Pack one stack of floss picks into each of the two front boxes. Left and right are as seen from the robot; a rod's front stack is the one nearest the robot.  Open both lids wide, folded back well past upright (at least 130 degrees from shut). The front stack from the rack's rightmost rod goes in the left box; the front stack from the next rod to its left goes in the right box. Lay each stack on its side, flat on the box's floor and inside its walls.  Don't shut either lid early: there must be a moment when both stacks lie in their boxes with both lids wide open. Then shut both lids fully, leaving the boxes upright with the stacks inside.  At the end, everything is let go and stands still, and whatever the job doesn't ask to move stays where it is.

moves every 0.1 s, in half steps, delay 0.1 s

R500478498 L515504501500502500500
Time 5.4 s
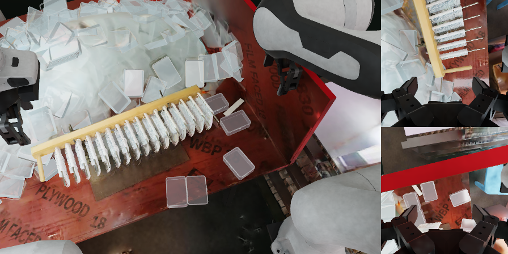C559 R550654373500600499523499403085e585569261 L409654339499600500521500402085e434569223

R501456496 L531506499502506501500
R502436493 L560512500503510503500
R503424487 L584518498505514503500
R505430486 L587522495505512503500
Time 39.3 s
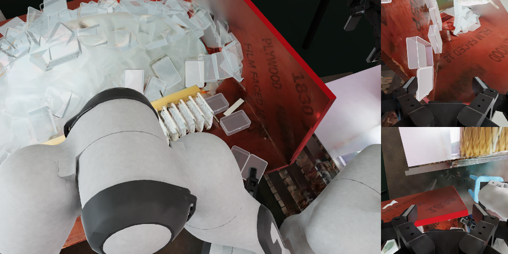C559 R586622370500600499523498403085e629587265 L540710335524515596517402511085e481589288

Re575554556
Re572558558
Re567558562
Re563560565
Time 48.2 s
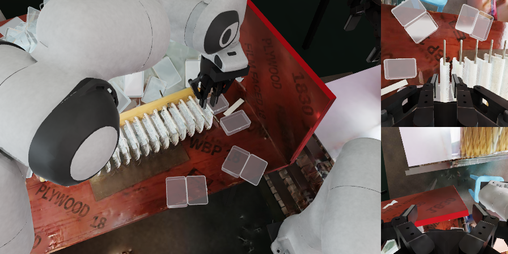C559 R586622370500600499523499403085e645601280 L511684376490597476410481460023e454578300

L502508501
L500506500
hold
L497498497
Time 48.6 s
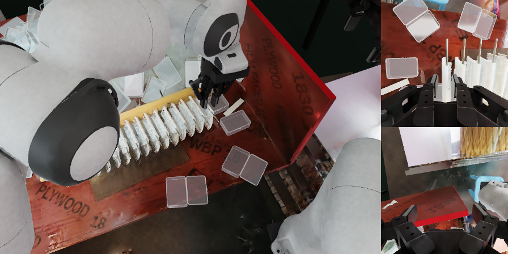C559 R586622370500600499523499403085e645601280 L512685377491597478410483460023e454578300

L497494497
L497492497
L498492499
L498494499
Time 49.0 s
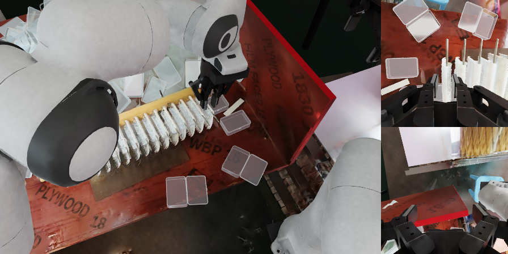C559 R586622370500600499523499403085e645601280 L512685377492597478410483460023e454577299

hold
hold
hold
hold
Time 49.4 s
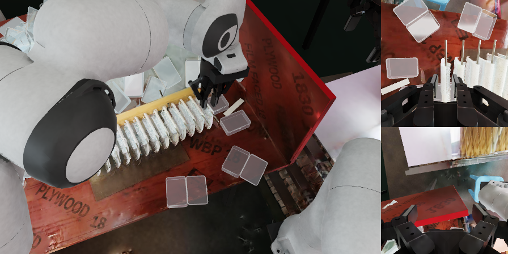C559 R586622370500600499523499403085e645601280 L512685377492597478410483460023e454577299

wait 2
L499502502500500500477
L499502502500500500477
L500502502500500500481
L500502502500500500484
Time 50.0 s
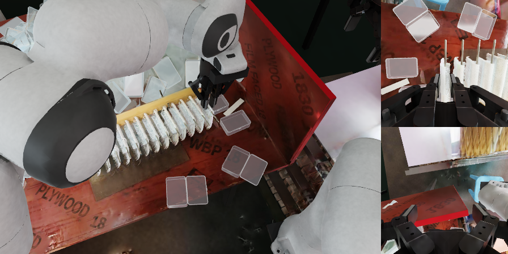C559 R586622370500600499523499403085e645601280 L511685377492597478410483459016e454577299

L500502502500500500485
L500502502500500502485
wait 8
L502496493
L506492484
L516488465
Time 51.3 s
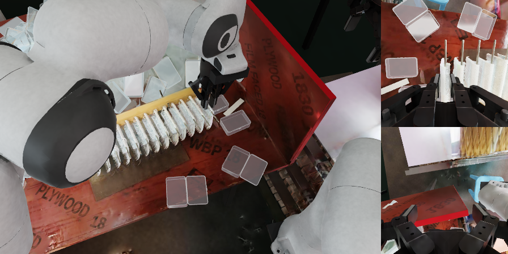C559 R586622370500600499523499403085e645601280 L512685376491597478410483459015e454577298

L525486444
L530482429
L533480416
L536480411
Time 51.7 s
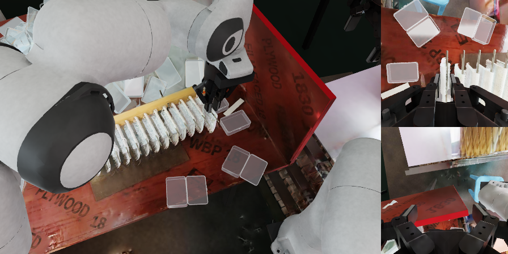C559 R586622370500600499523499403085e645601280 L515683371490597478410482459015e454575296

L536480411
L534482413
L533482416
L517486428514490497490
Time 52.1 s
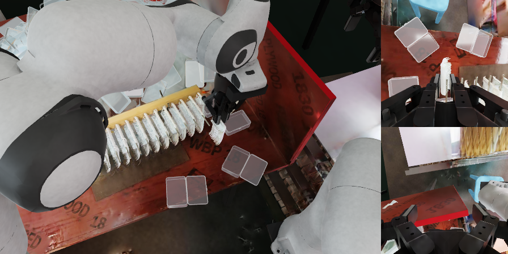C559 R586622370500600499523499403085e645601280 L520681360489597478410481460015e453572291

L502492440526480496490
L487494448536474497490
L476494446541472498490
L468494446543470498490
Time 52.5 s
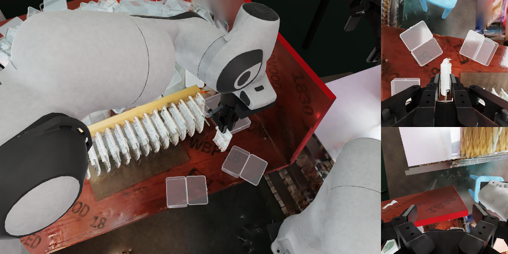C559 R586622370500600499523499403085e645601280 L522682354490599492415487448015e450569284

L464490447542468496490
L461490450544468493490
L459492450543468491490
L457496449543468489490
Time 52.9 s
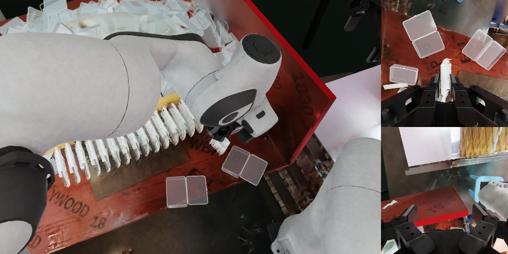C559 R586622370500600499523499403085e645601280 L520682349490599513425501434015e444565275

L456500445543468489490
L446510441542470488490
L439520437542470486490
L430530435541472484490
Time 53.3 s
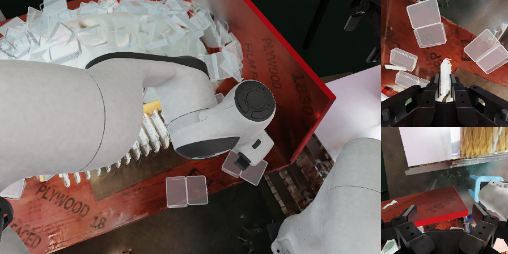C559 R586622370500600499523499403085e645601280 L515685343490594533436520426015e439562268

L424538434539472482490
L433528446529478485490
L432530451529478483490
L433528453531478482490
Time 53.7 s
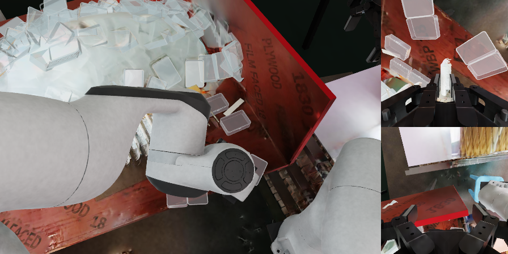C559 R586622370500600499523499403085e645601280 L507692334491587548446537424015e436561263

L441522461527482483490
L440526457527482483490
L443524460527482483490
L444524464527482485490
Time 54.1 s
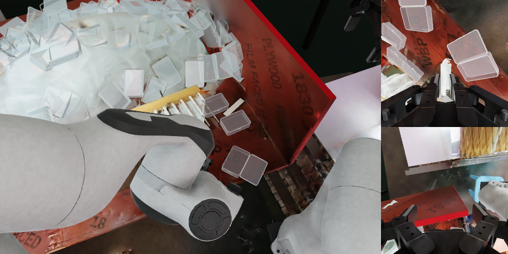C559 R586622370500600499523499403085e645601280 L501697328493581558455549425015e435561260

L455512476520486489490
L459506485520488491490
L463502493519488493490
L464502495519488493490
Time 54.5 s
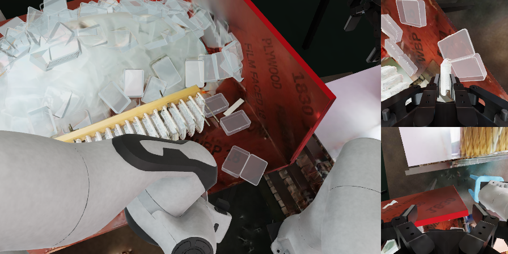C559 R586622370500600499523499403085e645601280 L496702323495577564463558428015e436561259

L466502494517490494490
L470502495516492496490
L472502496516492496490
L474502496514494497490
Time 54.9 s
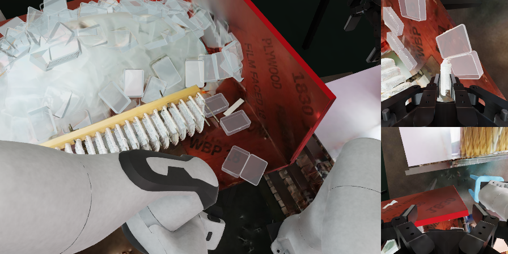C559 R586622370500600499523499403085e645601280 L493703321495573568467563430015e436561258

L476504496514494497490
L478504495512494499490
L483502496510496500490
L487500499508496500490
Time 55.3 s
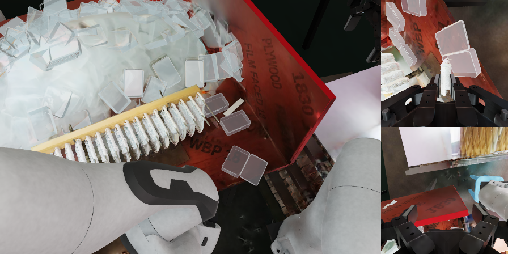C559 R586622370500600499523499403085e645601280 L491704320495570571470567432015e437562257

L488498503506498501490
L489496505507498502490
L489496505505498503490
L489496505505498503490
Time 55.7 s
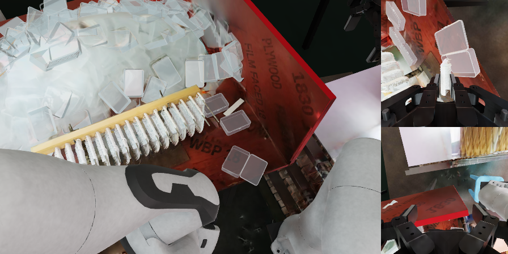C559 R586622370500600499523499403085e645601280 L490704319495569572471568432015e437562258

L492498502
L494498499
L496500499
hold
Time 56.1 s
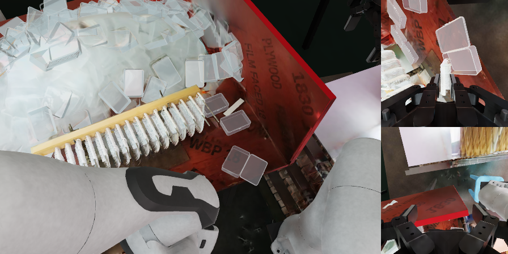C559 R586622370500600499523499403085e645601280 L489704320494568573470569434015e437562257

hold
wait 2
L500514500508500500490
L502528500516500500490
L505530497516502500490
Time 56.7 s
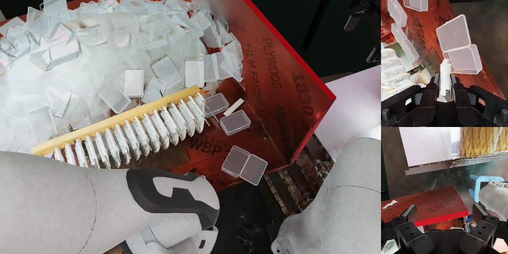C559 R586622370500600499523499403085e645601280 L489704320493566575471570435015e438562258

L512538491511504501490
L519536493
L525530500
L528526504
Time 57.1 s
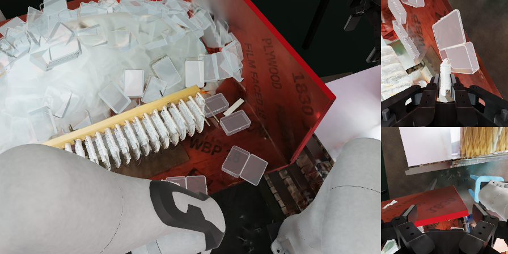C559 R586622370500600499523499403085e645601280 L487708319492561579470574440015e444563264

L528524504
L525524502
L521522503500496490490
L519522503502490481490
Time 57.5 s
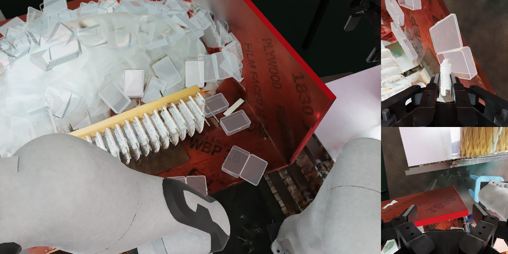C559 R586622370500600499523499403085e645601280 L488711320492561579471574440015e447564268

L518518506502482473490
L516516508502478467490
L516516506501474463490
L514518505500474459490
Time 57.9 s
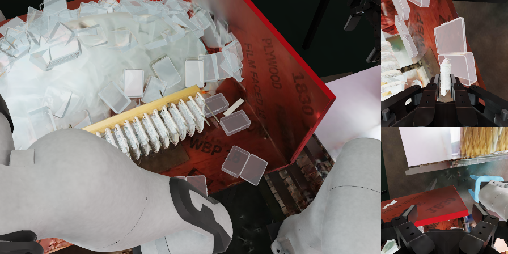C559 R586622370500600499523499403085e645601280 L489712320492560580486579440015e449565270

L511518503497482470490
L510520500496490483490
L508522498494496491490
L508522498493498496490
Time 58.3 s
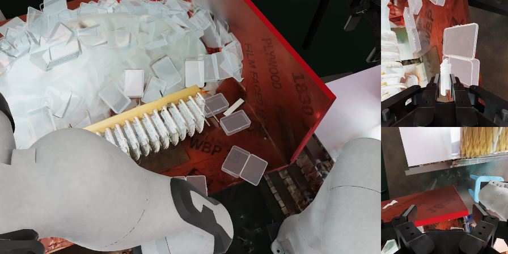C559 R586622370500600499523499403085e645601280 L490711321493558581503581442015e449565270

L508522498493500498490
L508522498491500498490
L507522496491500498490
L507522496491500498490
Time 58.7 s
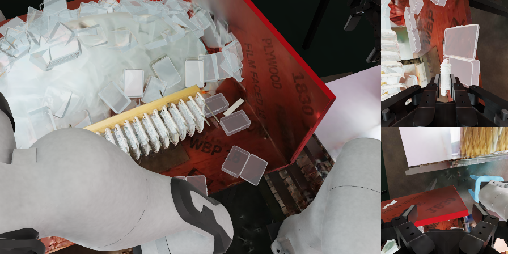C559 R586622370500600499523499403085e645601280 L490711321493558581504581442015e449565270

L507522496491500498490
L507522496492500500490
L507522496492500500490
L507522496492500500490
L507522496492500500490
L507508496492500500490
L507494496492500500490
L507480494491504504490
L504468493490508511490
L504462491491518523490
L500458492494526532490
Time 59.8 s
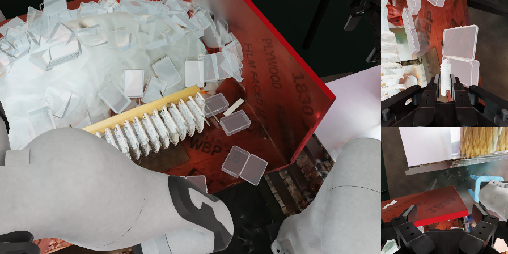C559 R586622370500600499523499403085e645601280 L491710321493561579499579439015e448564268

L494458491495532540490
L489460488496536542490
L491468490497526532490
L492474492498516519490
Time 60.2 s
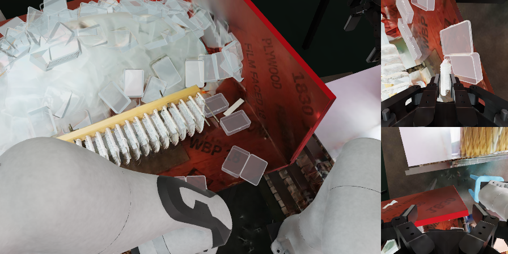C559 R586622370500600499523499403085e645601280 L490707320493561579476576440015e444563264

L494480493499510511490
L496484493498506507490
L498486492497504505490
L498486492
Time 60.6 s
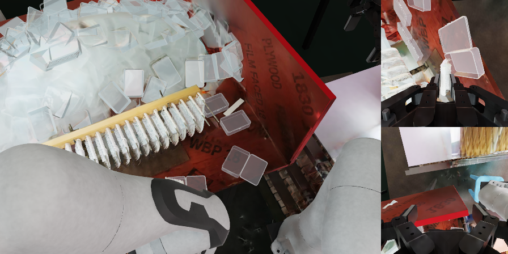C559 R586622370500600499523499403085e645601280 L490706320493561579471575440015e442563262

L499486496
L498488499
L496492501
L496498501
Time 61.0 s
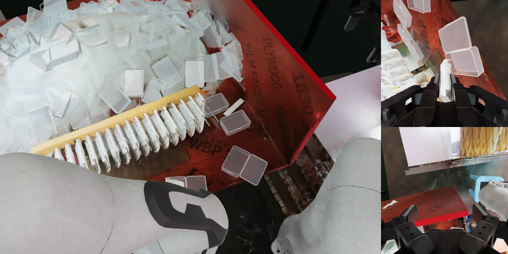C559 R586622370500600499523499403085e645601280 L490704319494561579470574440015e441562260

hold
L500504500
L502506500
L502504500
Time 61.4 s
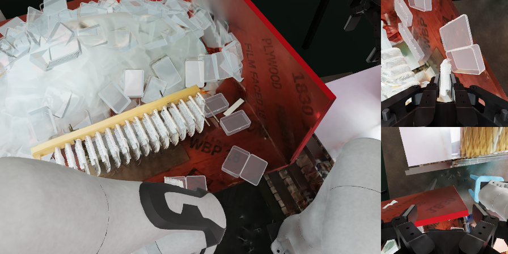C559 R586622370500600499523499403085e645601280 L489704320493561579470574440015e440562259

L502504500
L502504500
L502504500
L502504500
L502504500
L506520501
L508534500
L509534502
L512532505501500498490
L513528509
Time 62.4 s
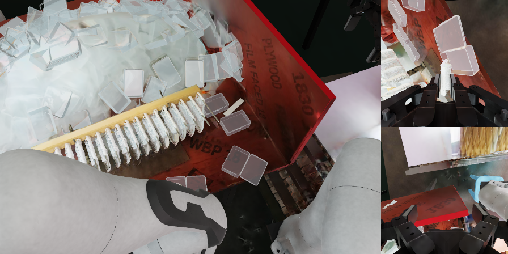C559 R586622370500600499523499403085e645601280 L489708318492563577469572438015e443563262

L517522510505502497490
L519518512505502497490
L517518512505502497490
L515518513505500497490
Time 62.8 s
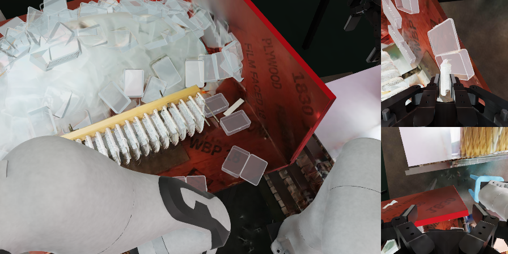C559 R586622370500600499523499403085e645601280 L490710318492564577469572437015e446564266

L512516516507494488490
L510514516507488480490
L510512516509480471490
L506510517510474465490
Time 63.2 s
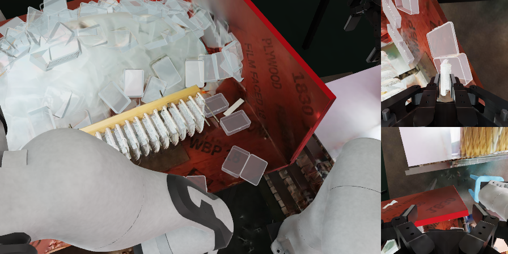C559 R586622370500600499523499403085e645601280 L490713318492564577475573437015e448565270

L507508519509472461490
L507506521510472458490
L507504519509480469490
L506502517508488482490
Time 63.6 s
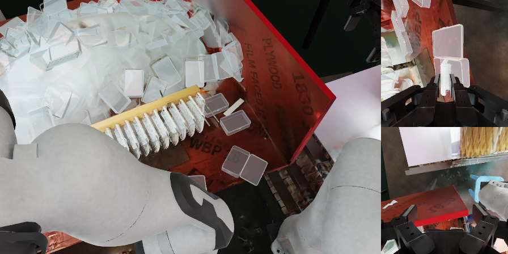C559 R586622370500600499523499403085e645601280 L490714319493564577500577436015e450565271

L508500517508496490490
L508500515507498494490
L508500515507500494490
L506500515507500496490
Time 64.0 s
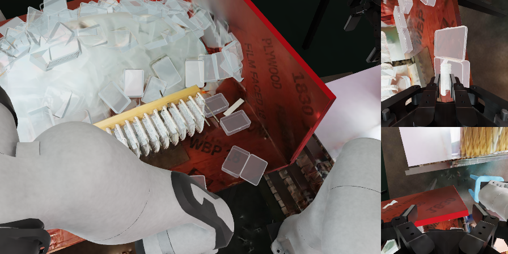C559 R586622370500600499523499403085e645601280 L491714319493563577504577437015e450566272

L505500513
L504502507
L503502503
hold
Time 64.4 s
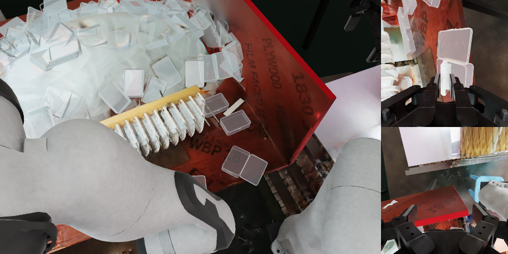C559 R586622370500600499523499403085e645601280 L491714321493562578505579438015e451566273

hold
hold
L501496498
L501496498
